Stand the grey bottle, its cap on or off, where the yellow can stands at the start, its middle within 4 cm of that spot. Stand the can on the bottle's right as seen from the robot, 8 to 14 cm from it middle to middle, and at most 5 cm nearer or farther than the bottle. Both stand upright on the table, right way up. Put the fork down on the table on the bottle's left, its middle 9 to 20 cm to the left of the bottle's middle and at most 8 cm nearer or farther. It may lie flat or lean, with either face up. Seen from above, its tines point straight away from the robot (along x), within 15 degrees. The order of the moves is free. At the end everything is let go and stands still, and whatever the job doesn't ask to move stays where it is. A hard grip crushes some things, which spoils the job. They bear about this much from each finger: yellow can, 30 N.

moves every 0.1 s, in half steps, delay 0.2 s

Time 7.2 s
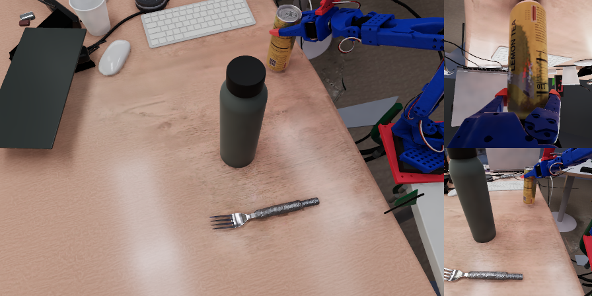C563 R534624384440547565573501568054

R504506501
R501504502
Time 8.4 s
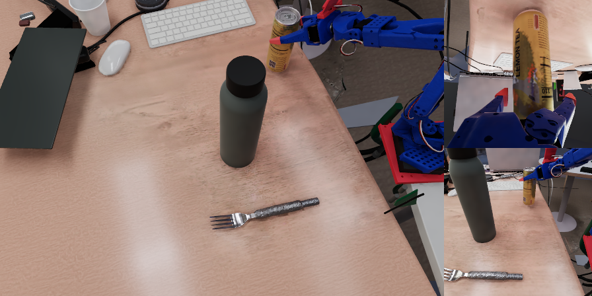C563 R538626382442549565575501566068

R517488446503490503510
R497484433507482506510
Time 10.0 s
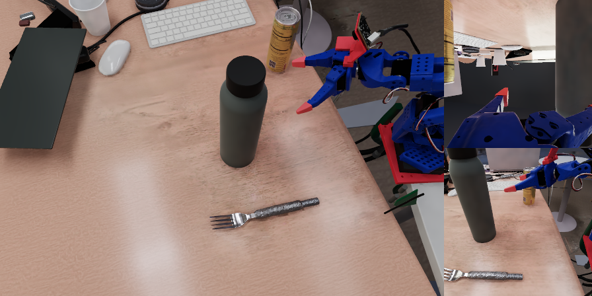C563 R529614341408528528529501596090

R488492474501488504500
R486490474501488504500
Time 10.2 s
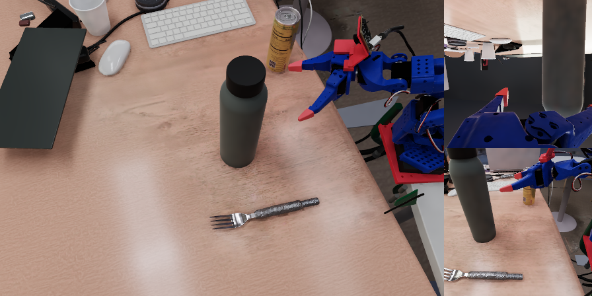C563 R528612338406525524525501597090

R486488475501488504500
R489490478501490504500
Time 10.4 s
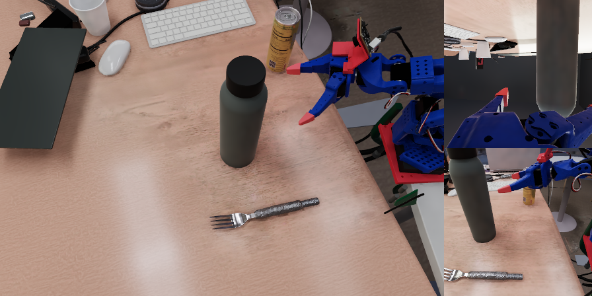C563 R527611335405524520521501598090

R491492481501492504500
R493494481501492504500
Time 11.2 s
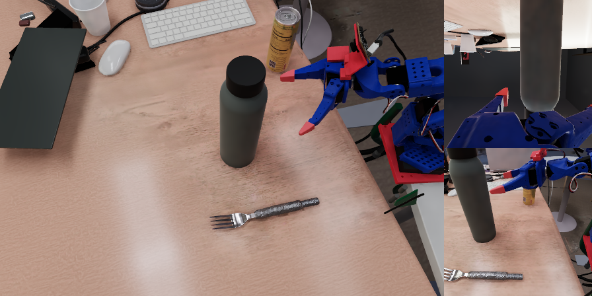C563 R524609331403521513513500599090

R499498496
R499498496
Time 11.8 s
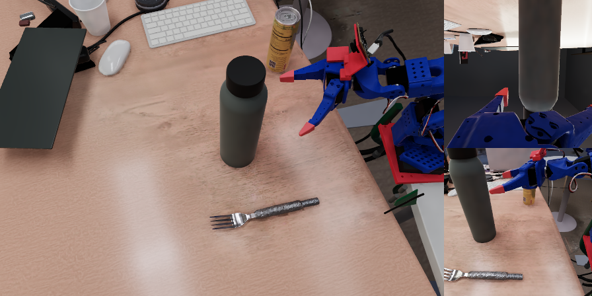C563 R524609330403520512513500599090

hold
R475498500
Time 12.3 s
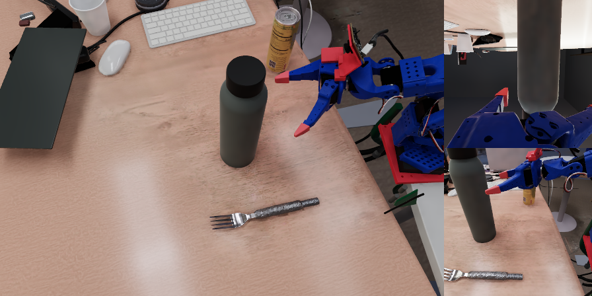C563 R519609330403521511512500599090

R445492497501498502500
R454494496501496502500
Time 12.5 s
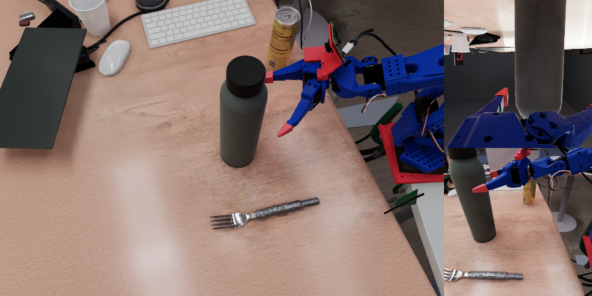C563 R511608330403520510510500599090

R466498495
R474500495
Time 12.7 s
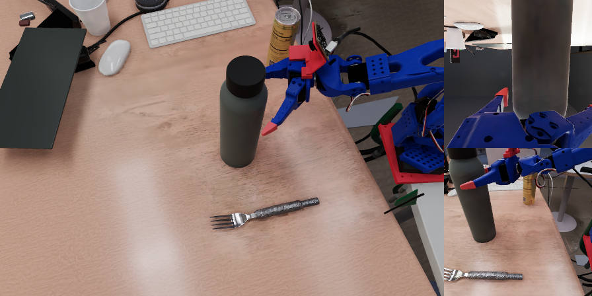C563 R506608330402519509509500600090

R486500496499498498460
R496498499501500498460
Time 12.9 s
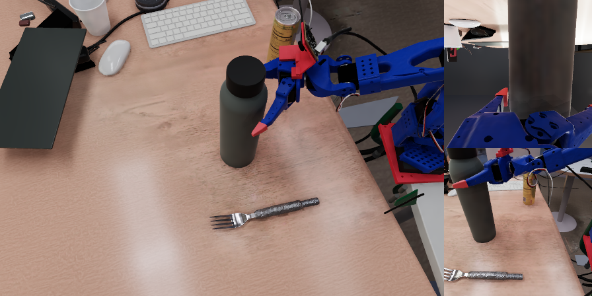C563 R504608329402519509509500600090

R500502500501500498460
R502502501501500498460
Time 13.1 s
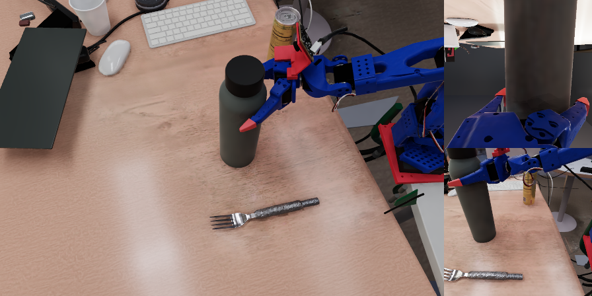C563 R504607329402519508508500600079

R502502501501500498460
hold
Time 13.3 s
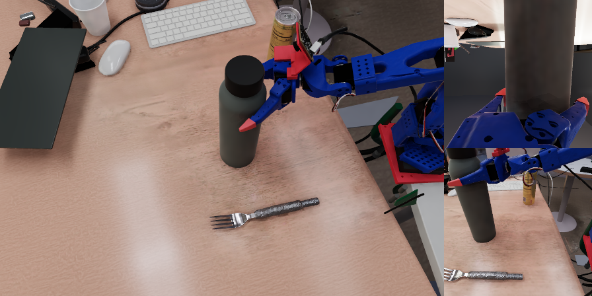C563 R504607329402519508508500600079

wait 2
R500480500
R499456502499500502490
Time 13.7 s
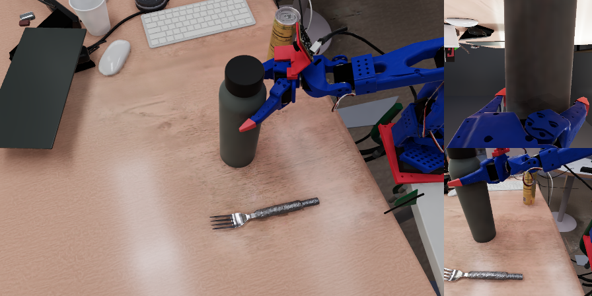C563 R504607329402519508508500600079

R500440500
R500422500501500511490
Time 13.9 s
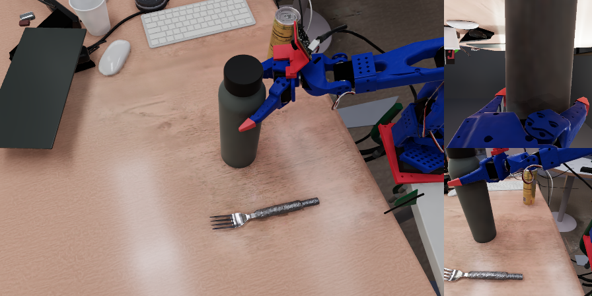C563 R503607329403524508508500600079

R500428500502500517490
R500440500502500521490
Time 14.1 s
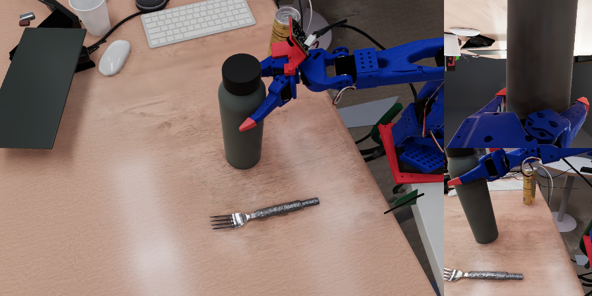C563 R504608329406533507508500600079

R498438499501500525490
R498438499501500525490
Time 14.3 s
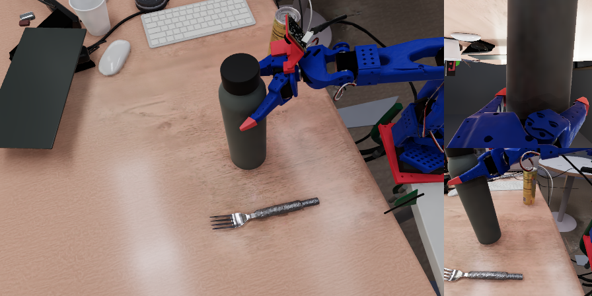C563 R504608329406534507508500600079

R500440500502500523490
R499440502501500525490
R500448500502500521490
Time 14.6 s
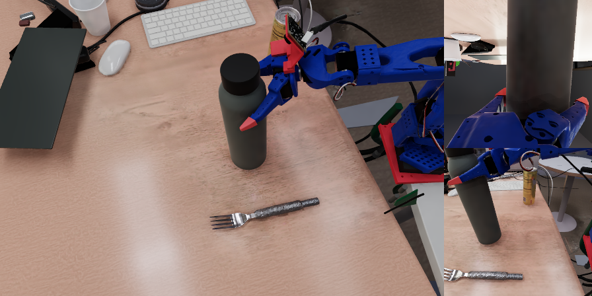C563 R504607329406533507508500600079

R502460501502500517490
R502470501501500513490
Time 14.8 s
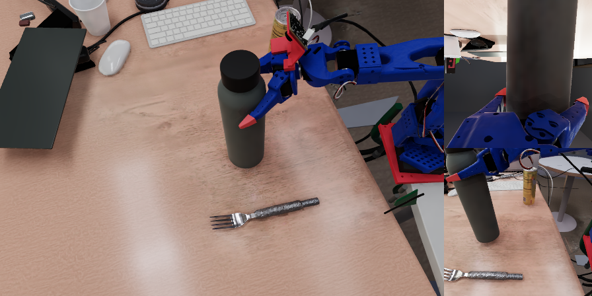C563 R504605329405531507508500600079

R500482500500500508490
R500494500
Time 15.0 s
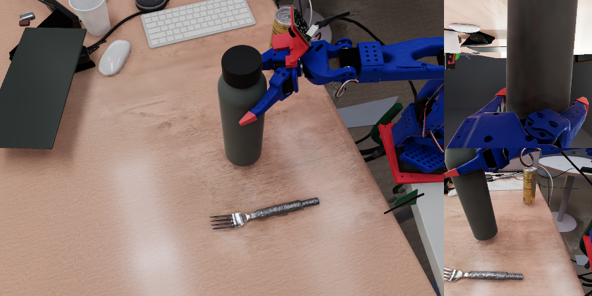C563 R503602329404527508508500600079

hold
hold
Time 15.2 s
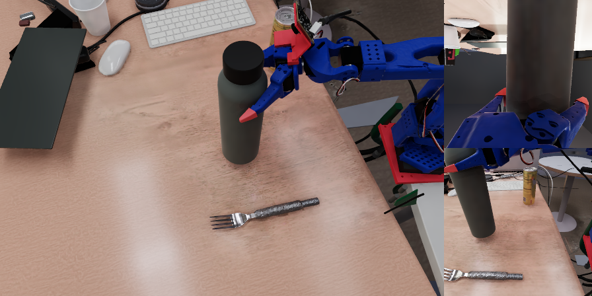C563 R503602329404526508508500600079

hold
hold
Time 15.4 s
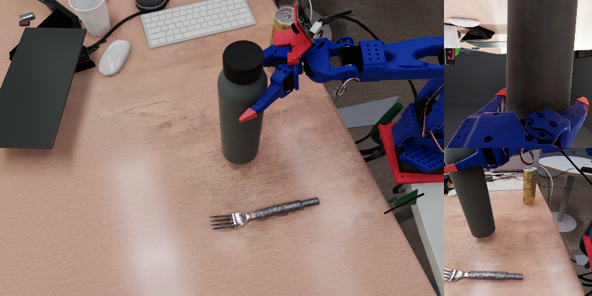C563 R503601329404526508508500600079

R519494522500508500490
R537488545500516500490
R539490546501516498490
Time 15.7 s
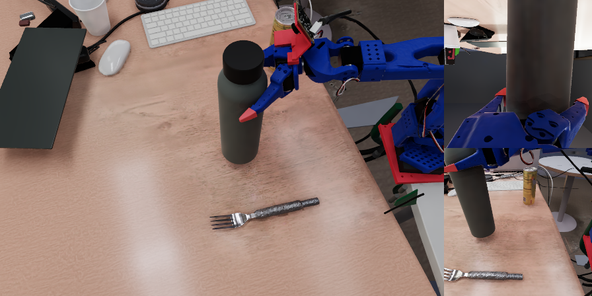C563 R504600329403525508508500600079

R541502557500522494490
R543514555497522489490
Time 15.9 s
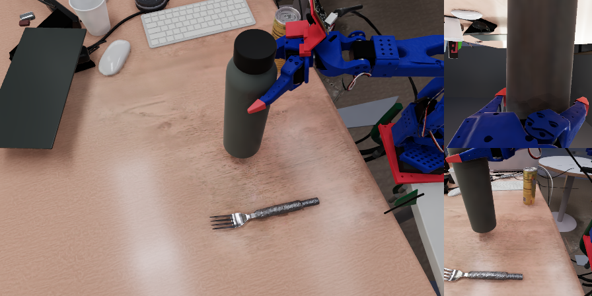C563 R508595334403519514514500599079

R547512556497524489490
R531508539498516493490
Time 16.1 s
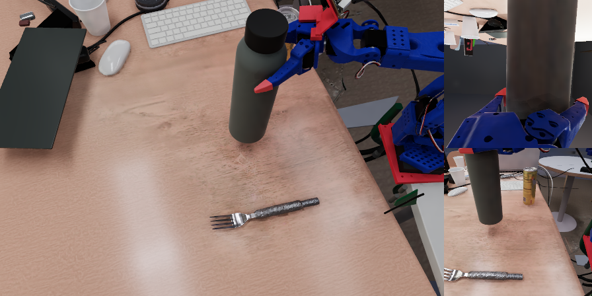C563 R513595339405521521521500598079

R533512540499518496490
R543520549498522491490
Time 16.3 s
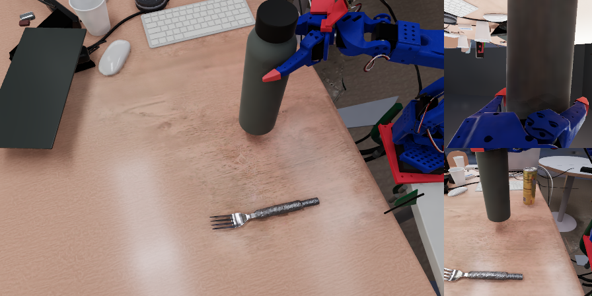C563 R517594345406520528529500596079

R549522557496526491490
R532518542496520493490
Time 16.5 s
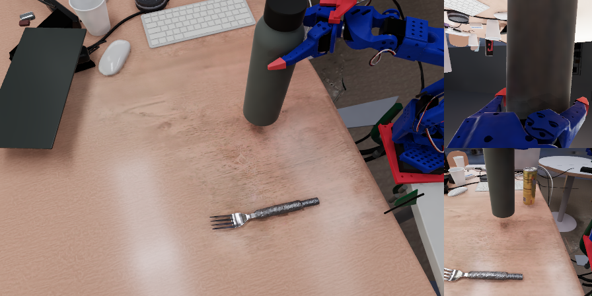C563 R520594347408521533533500594079

R530532535496516491490
R537544539496520491490
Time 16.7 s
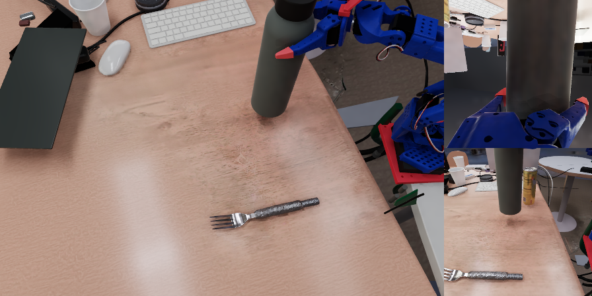C563 R525593355412520543544500590079

R533544538496520491490
R523546529496516493490
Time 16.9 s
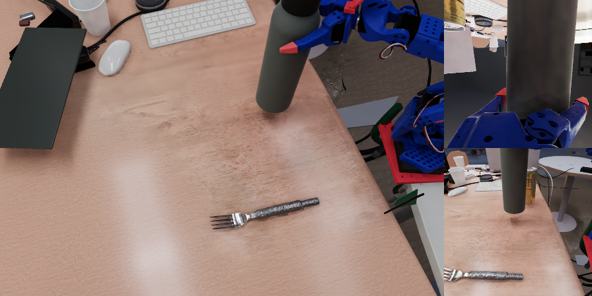C563 R528597356414522545547500588079

R511548513495508495490
R505548505494504492490
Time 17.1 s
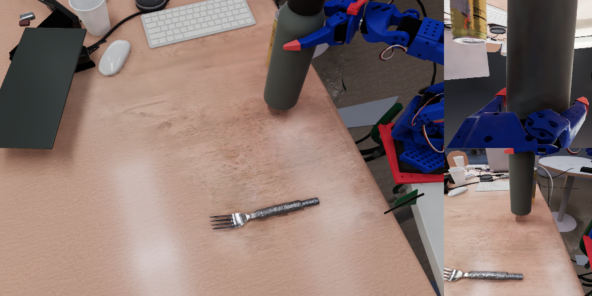C563 R531599360418522552554500584079

R503548505494502490490
R501542502494502492490
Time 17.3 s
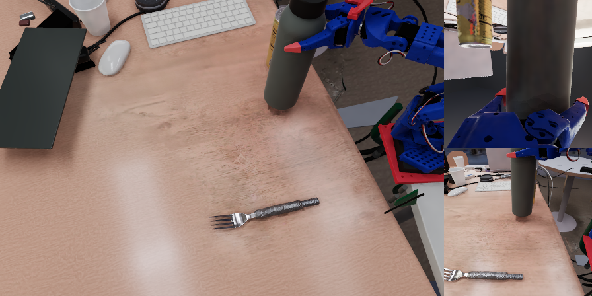C563 R532602360418523552554500584079

R501540502494502492490
R501538504492502490490
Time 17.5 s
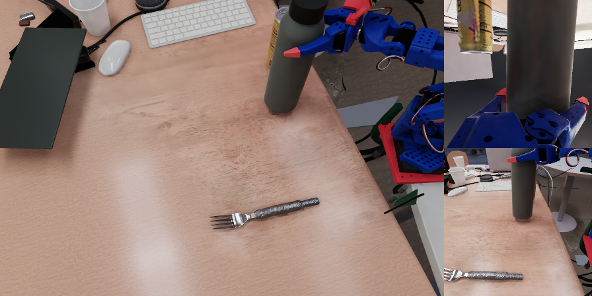C563 R532603360418521552554500584079

R499536502492502490490
R499538502494500490490
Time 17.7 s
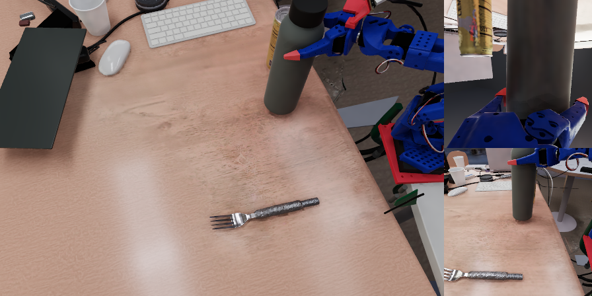C563 R532605360418522552554500584079

R499542504492502490490
R501544504491502487490
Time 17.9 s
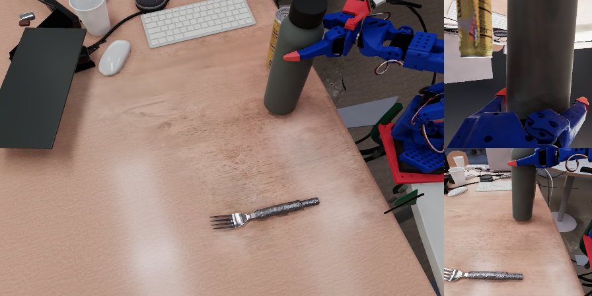C563 R532605360417521553554500584079

R501540502493500488490
R501532502494500490490
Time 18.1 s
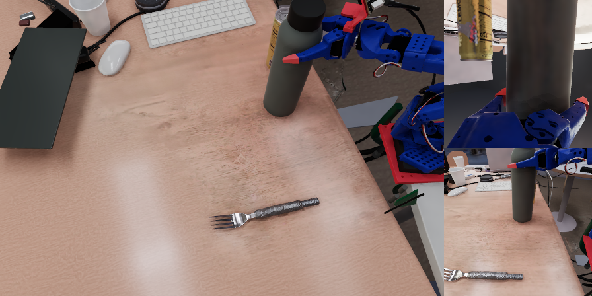C563 R532607360418522552554500584079

R501530502494500490490
R501530502492502490514
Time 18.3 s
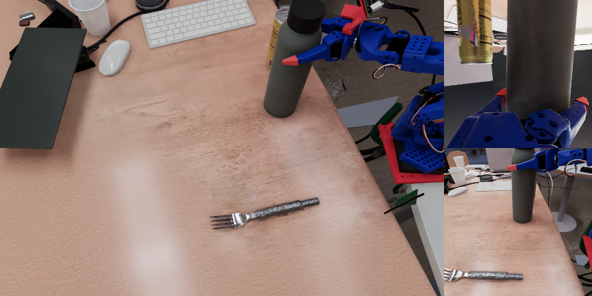C563 R532607360418522552554500584079

R499530502492500490512
R501530502492502490510
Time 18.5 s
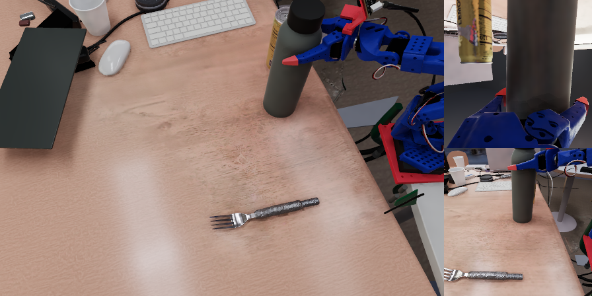C563 R532607360417521552554500584079

R502568499482500474500
R502550501487500480500
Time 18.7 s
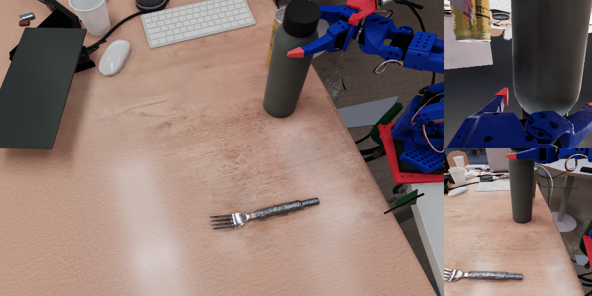C563 R532601360416510554554500584089

R502534501491500487500
R502520501496500493500
